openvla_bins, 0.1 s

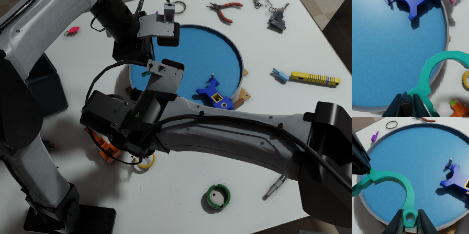R -22 -50 662, 19 -48 86, 96 28 -5, 14. L -57 -124 687, 40 44 80, -2 88 -47, 11. Camera 737, -7 -47 -88

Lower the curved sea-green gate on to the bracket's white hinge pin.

128 128 128 128 128 128 0 128 128 128 128 128 128 0
